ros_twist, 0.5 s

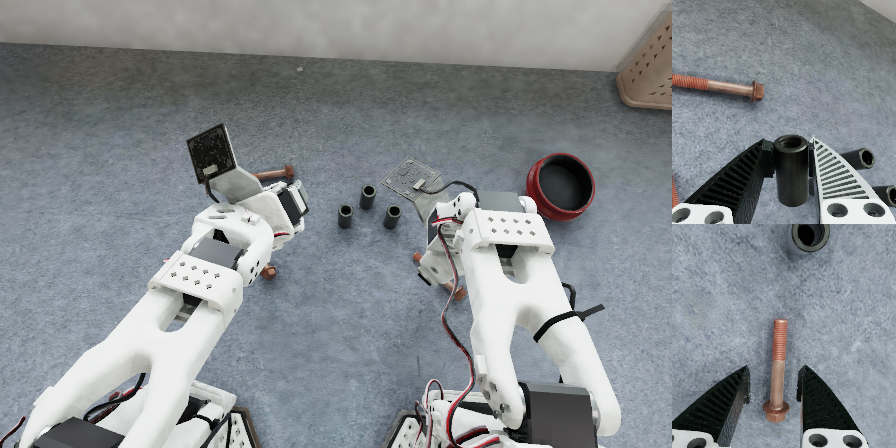R 188 -127 44, 7 -1 -100, 72 -69 6, 19. L 243 40 81, 73 -21 -65, 17 -87 46, 17. Camera 42 -2 451, 41 -1 -91, 3 -100 2

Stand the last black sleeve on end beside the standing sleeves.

right_twist: {linear: {x: 0.000, y: 0.000, z: 0.001}, angular: {x: 0.00, y: 0.04, z: 0.01}}
right_gripper: {position: 0.018}
left_twist: {linear: {x: -0.021, y: -0.069, z: 0.017}, angular: {x: 0.22, y: -0.49, z: -0.53}}
left_gripper: {position: 0.000}
